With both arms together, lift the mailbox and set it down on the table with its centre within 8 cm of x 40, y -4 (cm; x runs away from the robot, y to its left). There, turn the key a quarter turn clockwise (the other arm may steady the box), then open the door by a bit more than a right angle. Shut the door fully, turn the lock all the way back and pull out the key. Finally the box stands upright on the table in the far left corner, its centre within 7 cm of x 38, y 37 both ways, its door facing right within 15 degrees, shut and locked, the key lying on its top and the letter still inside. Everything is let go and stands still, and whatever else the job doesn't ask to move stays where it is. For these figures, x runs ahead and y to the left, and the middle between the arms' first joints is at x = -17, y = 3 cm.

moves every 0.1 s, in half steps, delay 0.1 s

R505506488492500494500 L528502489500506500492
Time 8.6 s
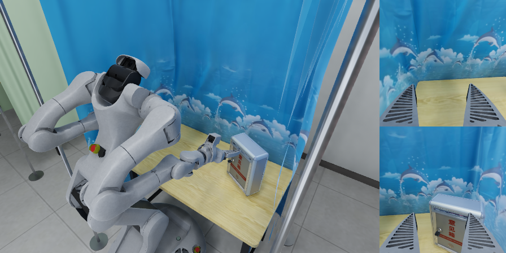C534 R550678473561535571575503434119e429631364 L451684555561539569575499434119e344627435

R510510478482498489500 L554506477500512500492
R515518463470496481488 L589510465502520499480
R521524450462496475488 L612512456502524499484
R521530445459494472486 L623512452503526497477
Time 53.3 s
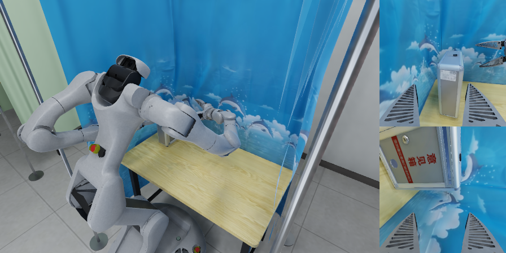C534 R516695596463534586486406531119e531657442 L436691560544533583588500453115e345625432

Le492500507
hold
hold
hold
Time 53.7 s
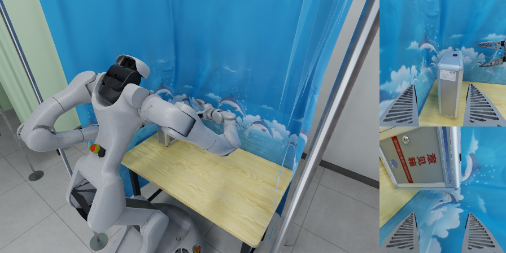C534 R516695596463534586486406531119e532657442 L436691560545533583588500453118e344625433

hold
hold
hold
hold
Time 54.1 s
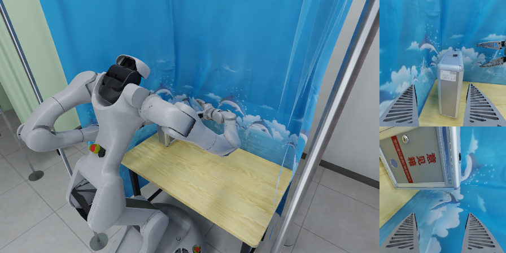C534 R517695596463534586487406531119e532657442 L436691560544533583588500453118e344625433

hold
hold
hold
hold
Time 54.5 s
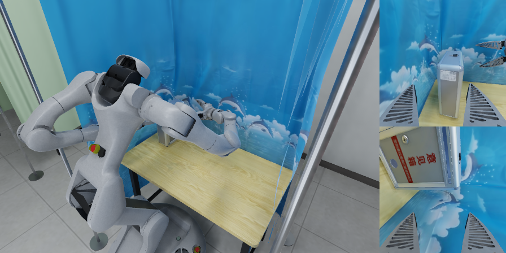C534 R517695596463534586487406531119e532657442 L436691560544533583588500453118e344625433

hold
hold
hold
hold
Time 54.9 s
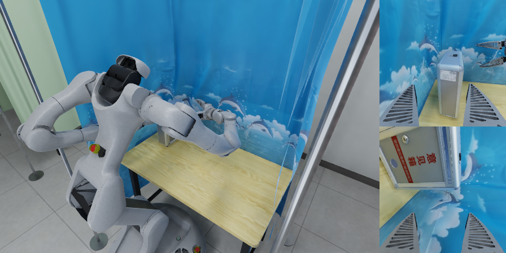C534 R517695596463534586487406531119e532657442 L436691560544533583588500453118e344625433

done
